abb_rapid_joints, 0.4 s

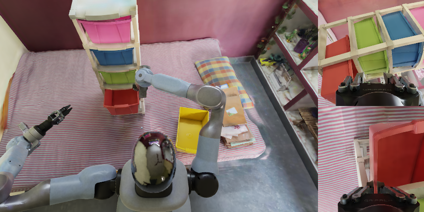R joints -116 -83 93 79 5 21 -52, 586 107 358, 39 20 -90, -7 98 19, 8. L joints 28 29 41 -93 -142 37 70, 397 474 454, 76 -65 0, -17 -20 97, 43. Camera -111 -1 1313, 52 -3 -86, -1 -100 2
T_ROB_R: MoveAbsJ [-116.2,-82.7,92.7,79.0,5.0,20.9,-51.9], vmax, fine, tool0;
T_ROB_R: g_MoveTo 8.4;
T_ROB_L: MoveAbsJ [28.2,28.5,41.1,-92.8,-142.4,36.5,69.6], vmax, fine, tool0;
T_ROB_L: g_MoveTo 42.9;

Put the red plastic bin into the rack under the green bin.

T_ROB_R: MoveAbsJ [-115.4,-82.2,93.2,79.5,5.5,21.4,-52.6], vmax, fine, tool0;
T_ROB_R: g_MoveTo 26.2;
T_ROB_L: g_MoveTo 43.4;
